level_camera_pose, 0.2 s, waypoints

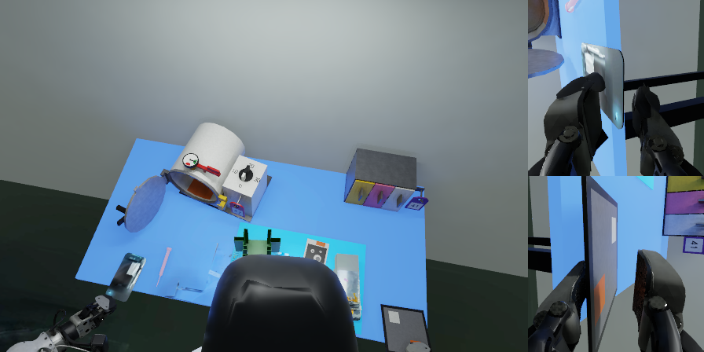R 418 1109 65, -37 37 85, 6 -91 42, 35. L -453 1153 191, 65 38 66, -13 91 -40, 20. Camera 1167, 1 87 48, 100 -1 0
R605777266463537585506409542035 L387788298565538566487591460020

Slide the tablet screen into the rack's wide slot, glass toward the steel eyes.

R604777266462537585506409542034
